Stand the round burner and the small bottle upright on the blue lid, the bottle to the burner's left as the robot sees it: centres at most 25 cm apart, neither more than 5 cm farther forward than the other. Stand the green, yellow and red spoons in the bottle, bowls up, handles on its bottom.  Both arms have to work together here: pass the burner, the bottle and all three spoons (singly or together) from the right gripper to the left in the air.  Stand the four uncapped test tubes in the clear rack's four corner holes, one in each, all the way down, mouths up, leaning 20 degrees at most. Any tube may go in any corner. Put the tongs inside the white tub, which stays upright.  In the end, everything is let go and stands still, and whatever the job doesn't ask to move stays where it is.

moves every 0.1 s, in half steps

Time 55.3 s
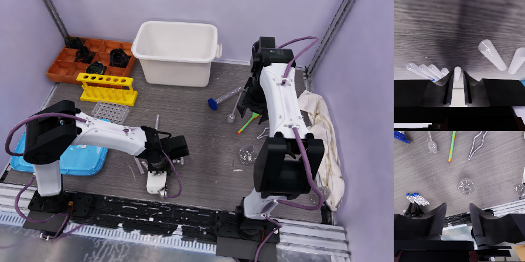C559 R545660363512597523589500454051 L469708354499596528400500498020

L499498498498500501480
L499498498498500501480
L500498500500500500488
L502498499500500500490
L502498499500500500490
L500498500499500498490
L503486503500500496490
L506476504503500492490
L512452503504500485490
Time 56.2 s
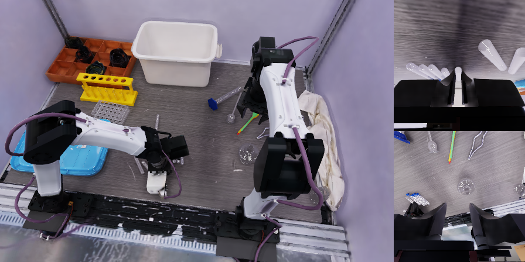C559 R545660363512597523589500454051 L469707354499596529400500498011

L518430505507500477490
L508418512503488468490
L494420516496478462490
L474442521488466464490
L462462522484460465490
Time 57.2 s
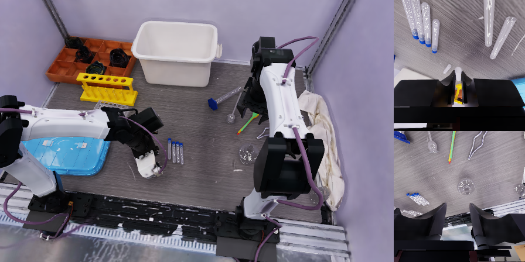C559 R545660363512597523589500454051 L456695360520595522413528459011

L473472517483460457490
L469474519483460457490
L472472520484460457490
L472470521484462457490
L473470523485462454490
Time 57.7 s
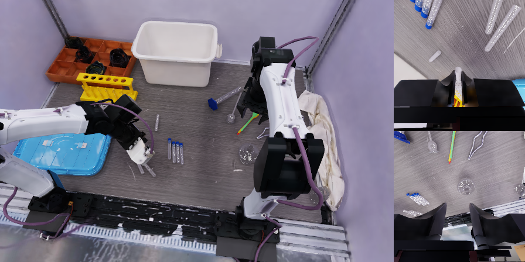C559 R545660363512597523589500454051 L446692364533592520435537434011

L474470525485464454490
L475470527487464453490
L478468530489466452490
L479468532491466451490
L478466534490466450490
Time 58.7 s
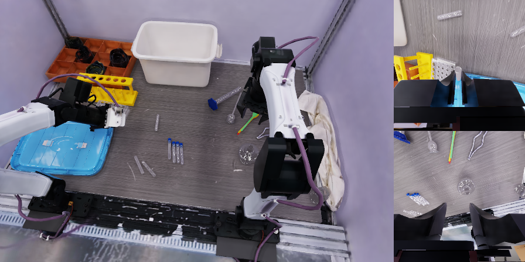C559 R545660363512597523589500454051 L427687376558575532498540408011

L479456554499474445490
L478458557499474445490
L478456563501476445490
L477460565499476445490
L478458572501478445490
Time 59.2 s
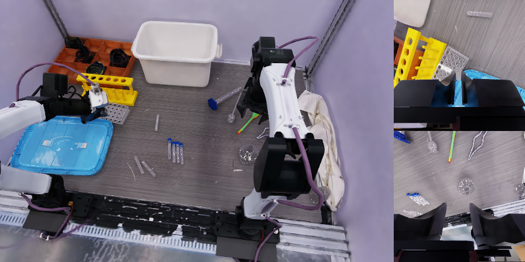C559 R545660363512597523589500454051 L418684387567560544531531410011

L473452576504480446490
L470444584507480444490
L468436589510482445490
L481434575516490458490
L482430576518492463490
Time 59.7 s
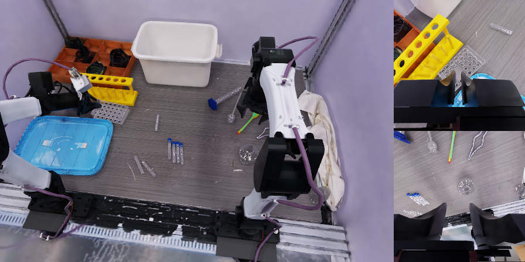C559 R545660363512597523589500454051 L410683398572544554554514417011

L482432572520496467490
L475438575518494467490
L478446563516496473490
L488458545518500481490
L498466534519504489490
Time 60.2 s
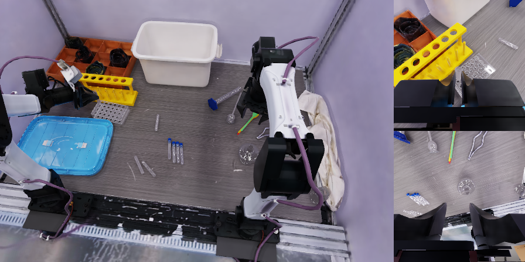C559 R545660363512597523589500454051 L406681406574532559561505421011

L500476529519504493490
L498484525517504494490
L498488521515504495490
L498492514514504496490
L497496512514504496490
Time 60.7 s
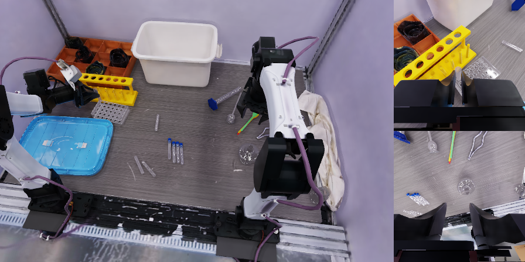C559 R545660363512597523589500454051 L405682409574529561562506422011

L498498510512504497490
L499496507510504498490
L500492504510506498490
L502486504510506498490
L502486504510506498490
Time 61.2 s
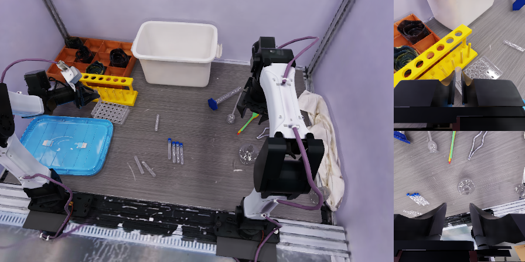C559 R545660363512597523589500454051 L405683410574528561562506422011

L502488504510504498490
L500488504510504498490
L501490502508504498490
L500492500
L500494500
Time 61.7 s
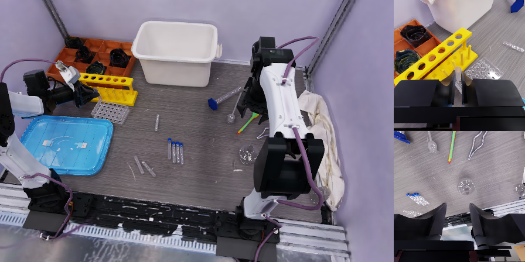C559 R545660363512597523589500454051 L405682410576525561560509421011

hold
hold
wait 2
L498508501
L498514501496498502490
L498514501
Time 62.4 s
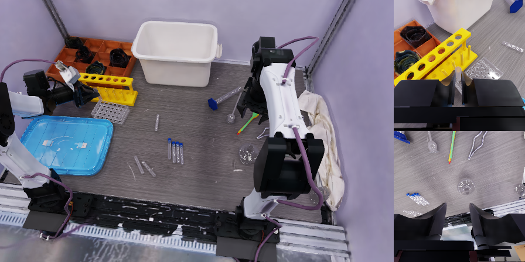C559 R545660363512597523589500454051 L405682410576524560560508421011

L498516501
L498516501496498500490
L496520502
L497520503
L497518503496498502490
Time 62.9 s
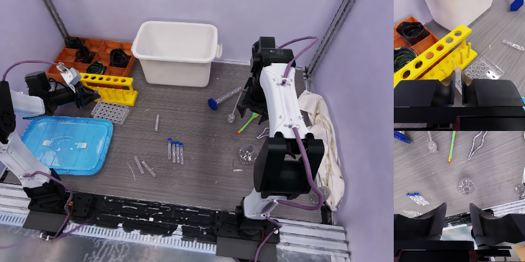C559 R545660363512597523589500454051 L405685410576525560560506420011

L497516503496500500490
L497510503
L499508503
hold
L500498504
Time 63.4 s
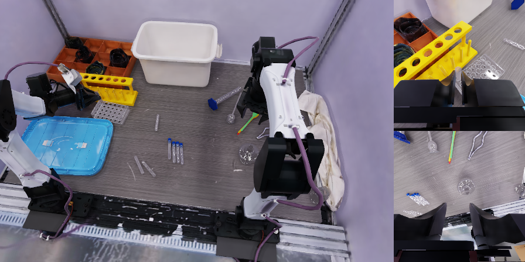C559 R545660363512597523589500454051 L405686410576526559560505420011

L500498504
L499498503
L500498504
L500498504
L500498504
L500498504
L499498503
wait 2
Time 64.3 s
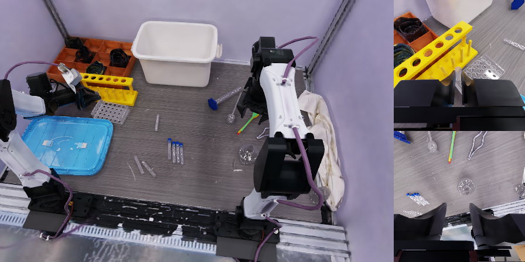C559 R545660363512597523589500454051 L405686410576526559560504420011

hold
L499504503
L499510503498500501490
L500518504496500500490
L500520504496500500490
L500520504493498499490
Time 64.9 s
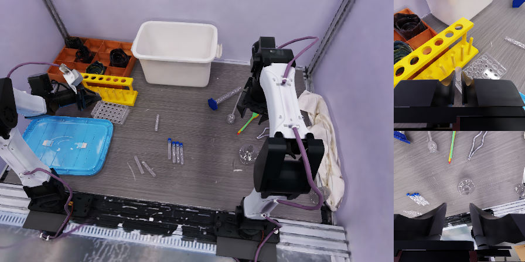C559 R545660363512597523589500454051 L405689411576527558560502420011

L501520502
L499518503496498500490
L500518504496498500490
L500514504
L500508504
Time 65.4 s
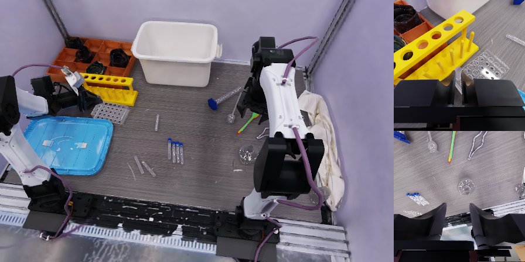C559 R545660363512597523589500454051 L405693411577529557560499420011

L500502504
L500500504
L500500504
L500500504
L500498504
L497498503
L497500503
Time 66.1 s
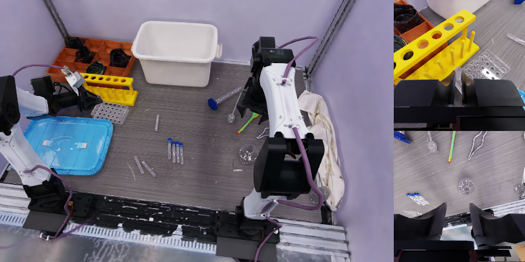C559 R545660363512597523589500454051 L405693411576529558561500420011

hold
hold
hold
hold
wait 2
L501502497497500499520
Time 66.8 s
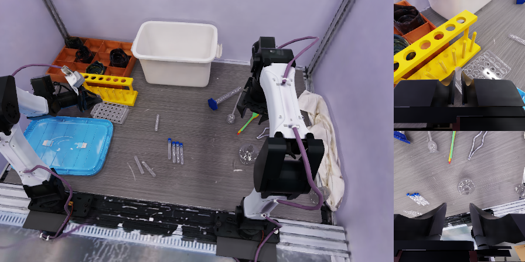C559 R545660363512597523589500454051 L404692412576529559561501421011

L501502497497502499520
L501502497497502499518
hold
hold
hold
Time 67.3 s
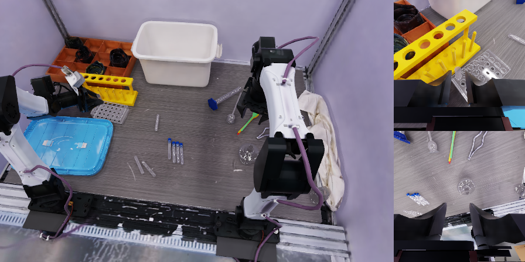C559 R545660363512597523589500454051 L404693411576529559561500421030

hold
L501484502504502500500
L500468504509502500500
L503442501517502503500
L504416500523502507500
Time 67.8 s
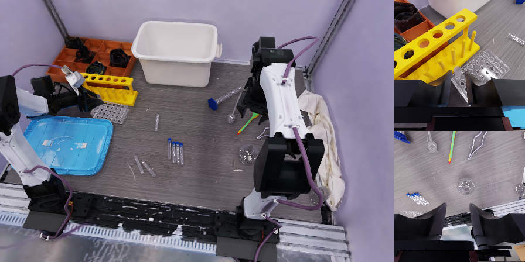C559 R545660363512597523589500454051 L404692411576529558561500421030

L521418473516508515500
L532438446505514520500
L539472431494516520500
L546506417483518525500
L545526411476518529500
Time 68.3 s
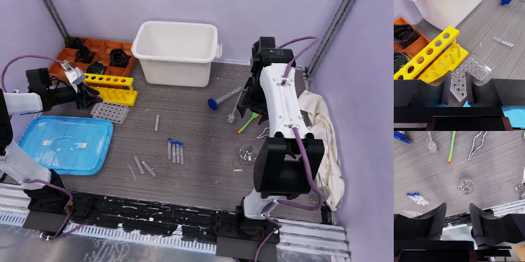C559 R545660363512597523589500454051 L410682403578535552554507416030

L537528417476516529500
L537524413477518532500
L535520413481520535500
L526514428486518533500
L528510428488520536500
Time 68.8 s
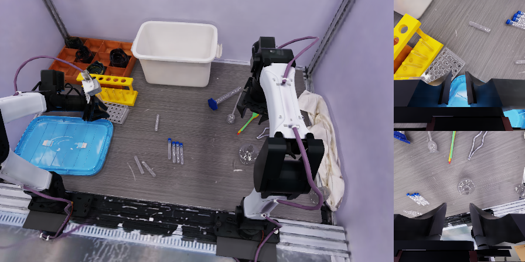C559 R545660363512597523589500454051 L419686388576554536541503409030

L526512427490522540500
L521510440493518532500
L523510435494520536500
L519510432493522538500
L527510424494526545500
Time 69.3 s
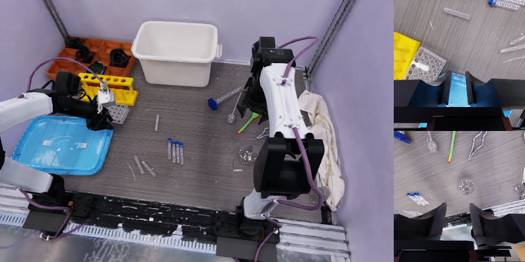C559 R545660363512597523589500454051 L425689375568571520526503403030

L534508421498532547500
L527510424500530548500
L522512428500530548500
L520510434503530549500
L518508439505528548500
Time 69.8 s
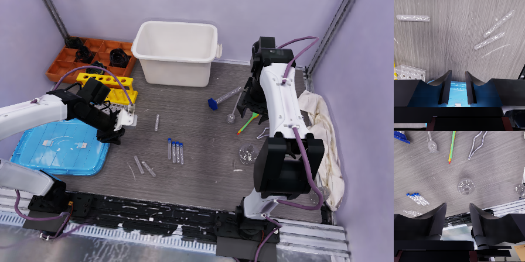C559 R545660363512597523589500454051 L435691360549587504499505400030

L520510442507528548500
L516516444507526548500
L516518449508526547500
L518514452510526546500
L520510458512528545500
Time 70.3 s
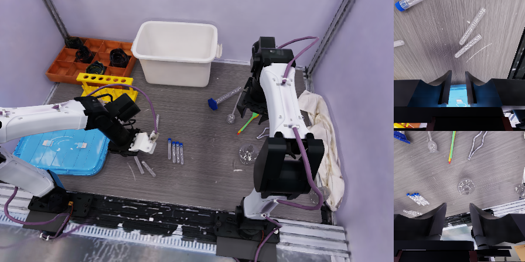C559 R545660363512597523589500454051 L443693348526597497472505404030

L522508461514528544500
L522508466517530543500
L522508470519530542500
L524506476521532541500
L525504482521532541500
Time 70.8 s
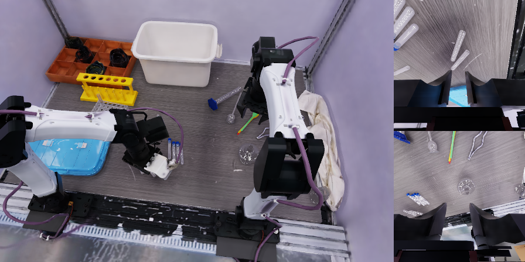C559 R545660363512597523589500454051 L452696340504600502449504414030

L509500491518522529500
L505500496517520527500
L501496497518520525500
L509496496519524527500
L506498495515520522500
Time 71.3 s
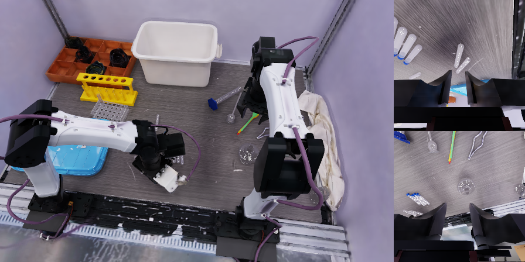C559 R545660363512597523589500454051 L458698337492599510437503422030

L498496496512518521500
L495494503513516518500
L496494502513516518500
L499496498512518516500
L499496498513518518500
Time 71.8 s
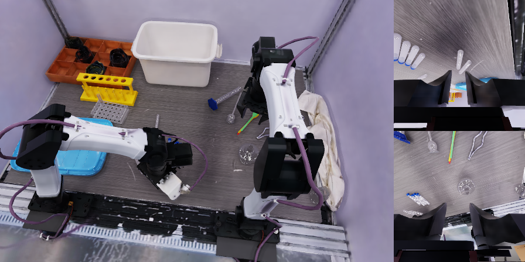C559 R545660363512597523589500454051 L460698336487598515431502428030

L500494500512518516500
L496492502511514515500
L491492504508510512500
L485490507507506510500
L484492508507506510500
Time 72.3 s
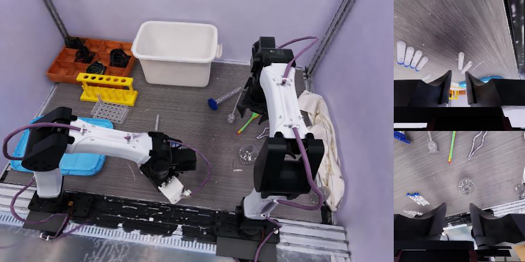C559 R545660363512597523589500454051 L462698335485597518427501431030

L485492507507506510500
L485492507506504508500
L486494504504504509500
L492496502503502505500
L496498500
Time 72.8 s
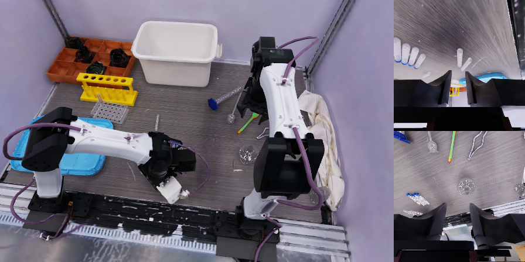C559 R545660363512597523589500454051 L460697336481596521426500433030

hold
hold
hold
hold
L500508500500500500490
L500518500500502500490
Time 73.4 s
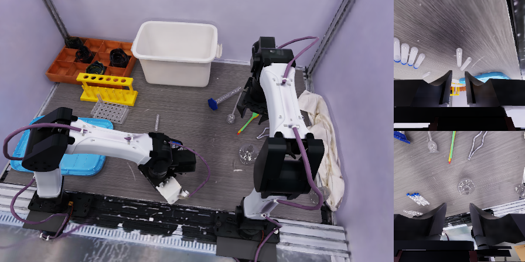C559 R545660363512597523589500454051 L460698336480596521426499433024

L500528500500502500492
L500534500
L500538500
L497536499
L497532499
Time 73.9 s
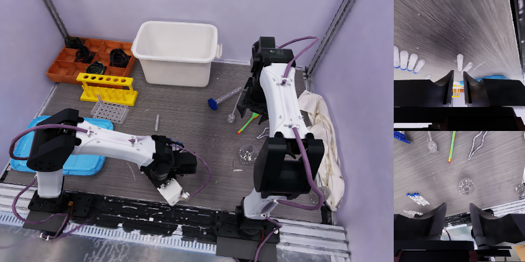C559 R545660363512597523589500454051 L461701336480596521425499434020

L496528500
L496526500
L493526499
L495526498
L493526499
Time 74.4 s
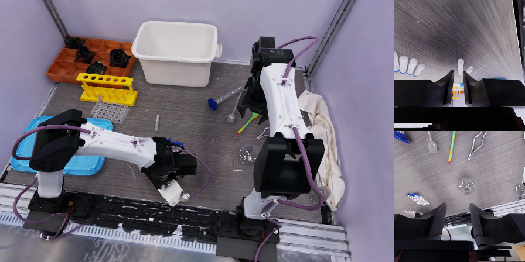C559 R545660363512597523589500454051 L461704336481596521425500434020

L493528499
L493530499
L493526499
L493520499
L493516499
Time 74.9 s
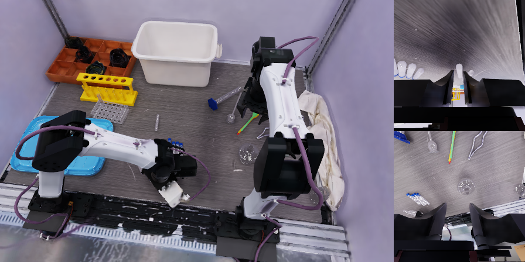C559 R545660363512597523589500454051 L461706336481596521425500434020

L493514499
L493512499
L491512500
L493510499
L496506500
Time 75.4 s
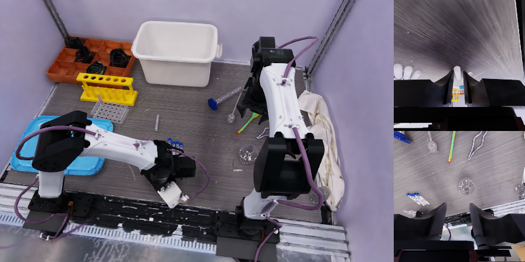C559 R545660363512597523589500454051 L460707336480596521425499434020

hold
hold
hold
hold
L502500499500500500480
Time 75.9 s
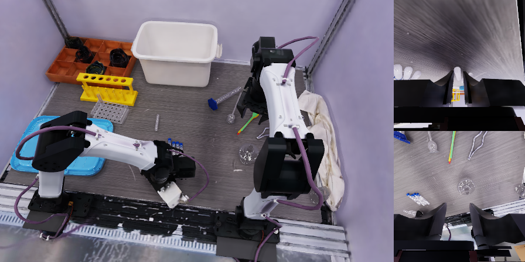C559 R545660363512597523589500454051 L460708336481596521425499434016

L500500500500500500480
L502500499499500498488
L500500500500500500490
L500500500500500500490
L502500499500500500490
L504488500500500496490
L509476500500500491490
L514456502502498481490
L522434505503498472490
L516420515499488463490
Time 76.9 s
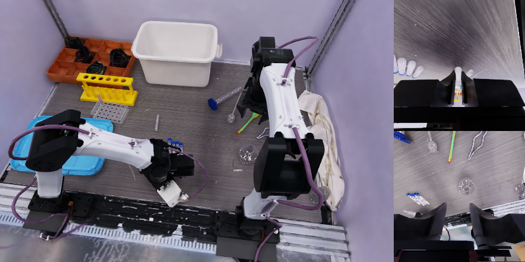C559 R545660363512597523589500454051 L461704336486597522425505434011

L505420524496478458490
L484442532488468459490
L469462538482460462490
L467476537479456464490
L470480536478454462490
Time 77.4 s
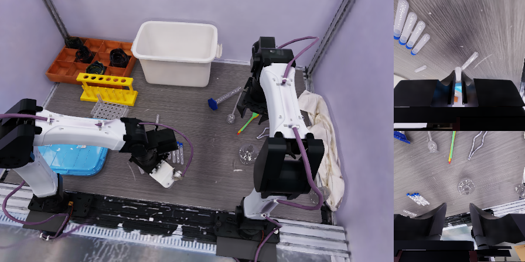C559 R545660363512597523589500454051 L455695343502599516440514421011

L476478533481456458490
L476476533482456456490
L478474534483456453490
L479472536483458453490
L480472538484458450490
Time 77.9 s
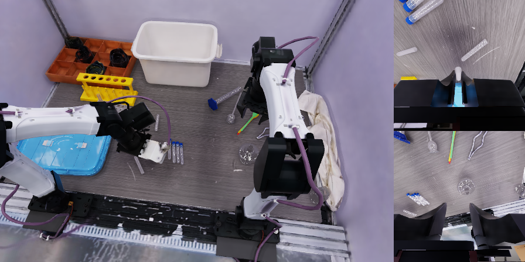C559 R545660363512597523589500454051 L446692351519598511468516407011

L480474538486460449490
L480472538487462449490
L483470541489462448490
L485466544493464446490
L483466545495464445490
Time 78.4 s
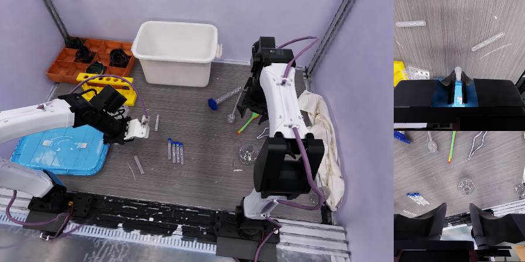C559 R545660363512597523589500454051 L437690359538592513497515401011

L480464547497466446490
L481462550501468445490
L480460553503470444490
L479458554506470442490
L476456557511472442490
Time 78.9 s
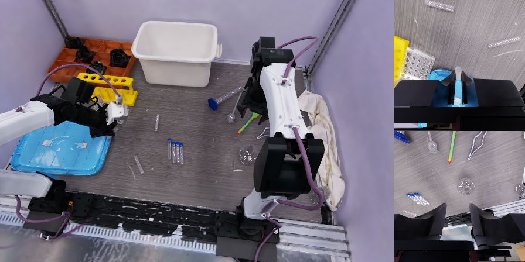C559 R545660363512597523589500454051 L427688368555580524526512404011

L475452560513472443490
L473448565518474443490
L470444569522476442490
L465442571527478444490
L461438573532478446490
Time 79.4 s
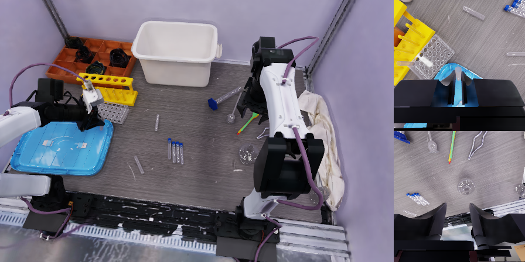C559 R545660363512597523589500454051 L416684378566561544550508414011

L481444555527488459490
L479444556528490461490
L473444561531490462490
L473454552526492466490
L462458555528490470490
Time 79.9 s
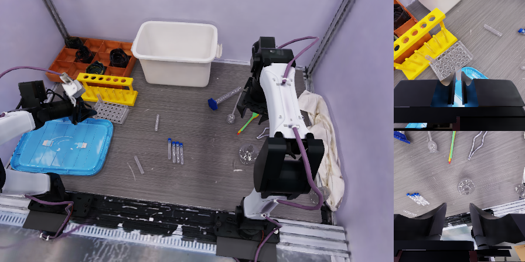C559 R545660363512597523589500454051 L408680388568543560563508423011

L469454552532494474490
L466456551531494477490
L471460542528494480490
L484472532524500485490
L496484520519502489490
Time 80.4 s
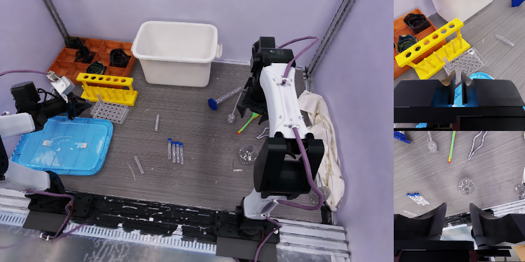C559 R545660363512597523589500454051 L402679395567530568569510428011

L500494513516504491490
L498494510512504492490
L496492511513504494490
L496492511511504495490
L497496508511504495490
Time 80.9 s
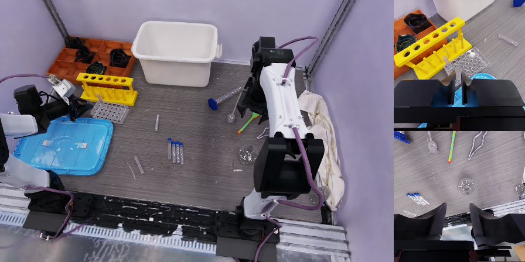C559 R545660363512597523589500454051 L402682396567527569569511429011

L498498505508504494490
L498492505508502494490
L498484505508502494490
L498480505509502496490
L498480505509504496490
